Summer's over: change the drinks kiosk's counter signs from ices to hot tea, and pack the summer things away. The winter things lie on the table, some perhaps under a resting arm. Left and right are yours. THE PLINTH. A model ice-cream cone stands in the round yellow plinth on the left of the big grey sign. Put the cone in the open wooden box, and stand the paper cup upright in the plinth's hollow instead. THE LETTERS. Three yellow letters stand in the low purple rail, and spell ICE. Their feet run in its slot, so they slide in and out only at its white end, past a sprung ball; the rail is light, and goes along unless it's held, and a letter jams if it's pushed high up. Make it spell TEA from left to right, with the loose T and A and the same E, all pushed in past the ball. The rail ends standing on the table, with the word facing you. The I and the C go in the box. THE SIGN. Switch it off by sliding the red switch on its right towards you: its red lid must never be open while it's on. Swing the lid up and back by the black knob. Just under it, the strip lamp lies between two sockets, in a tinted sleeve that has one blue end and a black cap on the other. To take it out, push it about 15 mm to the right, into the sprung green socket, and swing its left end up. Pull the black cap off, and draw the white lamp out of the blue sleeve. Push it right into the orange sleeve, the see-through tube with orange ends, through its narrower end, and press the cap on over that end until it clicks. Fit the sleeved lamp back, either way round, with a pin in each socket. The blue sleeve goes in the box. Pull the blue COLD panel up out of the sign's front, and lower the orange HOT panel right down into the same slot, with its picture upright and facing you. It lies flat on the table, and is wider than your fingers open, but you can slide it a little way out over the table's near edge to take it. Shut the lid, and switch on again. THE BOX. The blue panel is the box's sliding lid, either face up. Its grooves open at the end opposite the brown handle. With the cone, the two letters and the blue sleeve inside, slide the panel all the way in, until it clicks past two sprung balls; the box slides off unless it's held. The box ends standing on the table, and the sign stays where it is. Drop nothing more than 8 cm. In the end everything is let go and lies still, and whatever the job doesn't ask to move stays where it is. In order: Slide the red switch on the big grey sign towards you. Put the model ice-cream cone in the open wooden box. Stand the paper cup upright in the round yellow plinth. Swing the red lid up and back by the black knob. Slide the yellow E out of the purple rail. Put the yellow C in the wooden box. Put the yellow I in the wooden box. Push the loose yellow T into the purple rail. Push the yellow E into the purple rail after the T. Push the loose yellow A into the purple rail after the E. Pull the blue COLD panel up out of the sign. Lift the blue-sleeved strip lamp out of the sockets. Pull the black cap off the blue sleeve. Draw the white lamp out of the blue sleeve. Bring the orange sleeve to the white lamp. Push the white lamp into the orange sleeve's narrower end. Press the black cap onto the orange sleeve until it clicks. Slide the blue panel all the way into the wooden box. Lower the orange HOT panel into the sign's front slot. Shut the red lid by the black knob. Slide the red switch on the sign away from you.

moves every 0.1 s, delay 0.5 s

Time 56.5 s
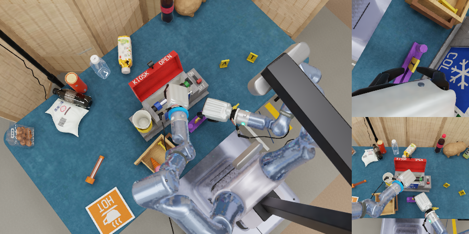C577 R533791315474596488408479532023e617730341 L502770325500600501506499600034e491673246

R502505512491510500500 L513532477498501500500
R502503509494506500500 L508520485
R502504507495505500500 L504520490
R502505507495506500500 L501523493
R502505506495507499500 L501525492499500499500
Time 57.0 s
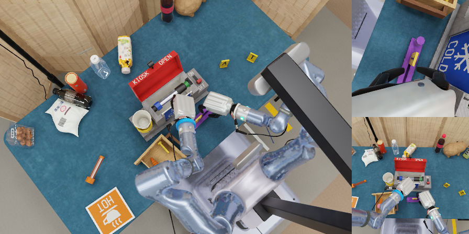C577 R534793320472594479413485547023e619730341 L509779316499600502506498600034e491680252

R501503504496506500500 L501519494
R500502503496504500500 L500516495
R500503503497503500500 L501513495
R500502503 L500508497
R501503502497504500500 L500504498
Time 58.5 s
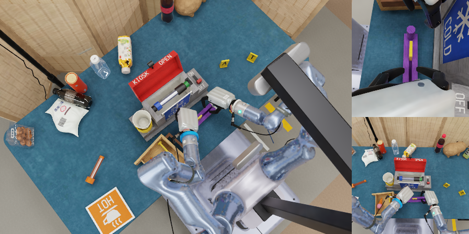C577 R536799326464587465430499571023e622734339 L513796309500600501507499600034e490700258

hold
R491507491 L507509498
R481515482 L514517498499499500500
R485511484 L513514497
R488511488 L507512499
R487516490 L504516500
R488520488 L504520498
R493521491 L501520498
R497514495 L500513498
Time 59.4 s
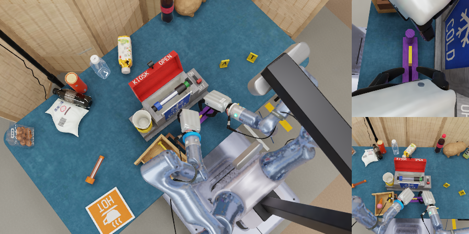C577 R532803322463586465431500572023e618740336 L516800308500600500506500600034e492704260

R498507497 L500508498
R499502499501500500474 L500503499500500500463
R500501499501500500474 L500502499500500500463
L500501499499501500485
L500502498499501500484
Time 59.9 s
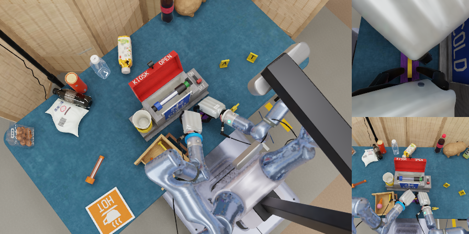C577 R528812318463586465431500572023e613746332 L518808308500600500506500600034e494711261

L500502498499500500484
L501502498
R508500506 L501503498
R515500514 L500504498
R520500519 L499504498
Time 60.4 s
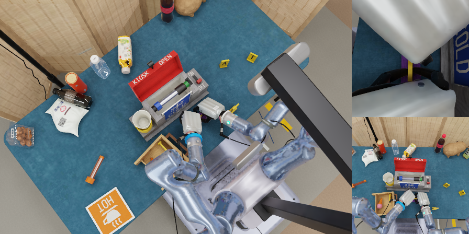C577 R528813318463586466431500572006e612747331 L518809309500600501506499600021e494713261

R520499519 L499503497
R520499518 L499503497
R520500519 L499503497
R519500519 L499503497
R519499519 L499503497
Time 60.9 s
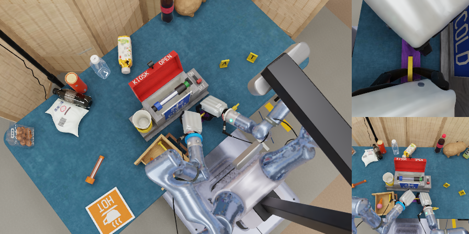C577 R531813321463586465431500573006e616745332 L518809309500600501506499600021e494713261

R520500520 L499503497
R520500520 L499503497
R521500520 L499503497
R521500520 L499503497
R521497520 L499503497
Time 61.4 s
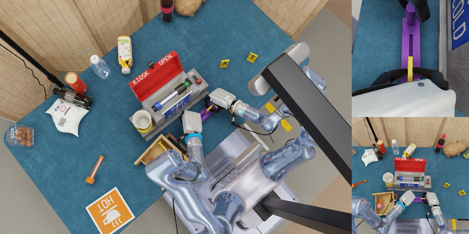C577 R541813330463586465431500573006e625737336 L518809309500600501506499600021e494713261

R521493519 L499503497
R512494512 L499503497
R505489505 L499503497
R501484500 L499503497
R500483502 L499503497
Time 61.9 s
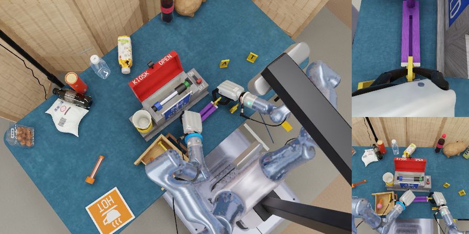C577 R550812340463586465431500573006e633729338 L518809309500600501506499600021e494713261

R499485503 L499503497
R499488503 L499503497
R500490502 L499503497
R499490502 L499503497
R499491502 L499503497
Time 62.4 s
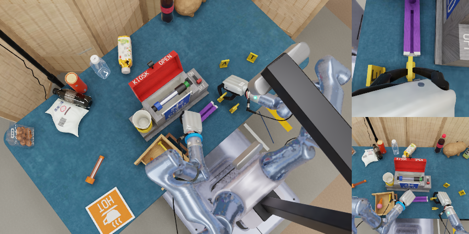C577 R555808343464586465431500572006e637721339 L518809309500600501506499600021e494713261

R499491502 L499503497
R499492501 L499503497
R498494502 L499503497
R499497502 L499503497
R499498501 L499503497
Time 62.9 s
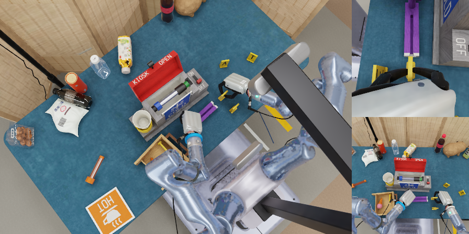C577 R556803344463586465431500572006e638717340 L518809309500600501506499600021e494713261

R499498501 L499503497
R499498501 L499503497
R499498501 L499503497
R499498500 L499503497
R498498500 L499503497
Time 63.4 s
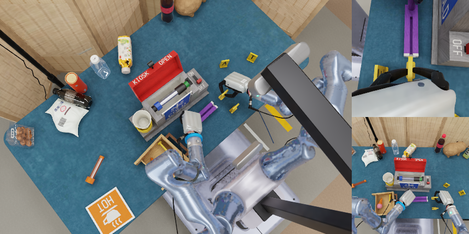C577 R556801344463586466431500572006e637715340 L518809309500600501506499600021e494713261

L499503497
L499503497
L499503497
L499503497
L499503497
L499503497
L499503497
R492497492506495500499 L499503497499500500523
R483494483512489500499 L499503497499500500523
R478493474513486501499 L499503497499500500516
R481494473513487501499 L501499500500500500506
R484495472513487501499
R485495471514487502499 L501499501
R488496473512488502499 L501483502
R490497475510489501499 L501468502
R492498481509491500499 L500465504
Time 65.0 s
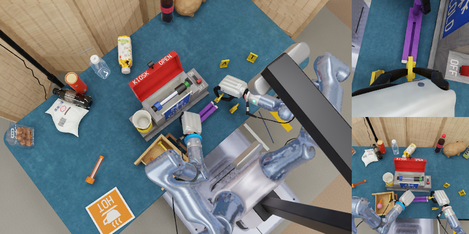C577 R549798338468592476421488560006e634720341 L517810308500600500506500600033e494713261

R493498482508492501499 L496466505
R493499482509492501499 L493465506502499501500
R493499480509491501499 L491462508
R495499486505494501499 L495475505
R496499487505495500499 L491477510
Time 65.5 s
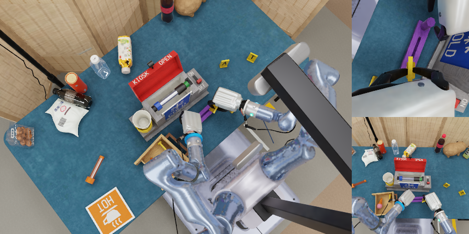C577 R543796326471595491411476538006e630728339 L517803308500600499506501600034e493706260

R494499485508493500499 L488474513
R492498480508491501499 L484467519502499499500
R495499487505494501499 L491477513
R495499487506493500499 L498475511500501500500
R492499483510491500499 L503469511499503500500
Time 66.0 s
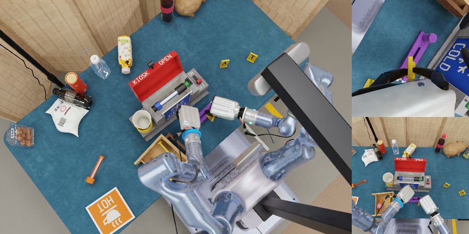C577 R540795318470595501407471523006e627732338 L513789310499600500504500600034e491692257

R491499481509491501499 L502466514
R490499478510489501499 L501482507
R488498476513487500499 L502494502
R485498473513485500499 L502498501
R483499475513485501499 L501497501
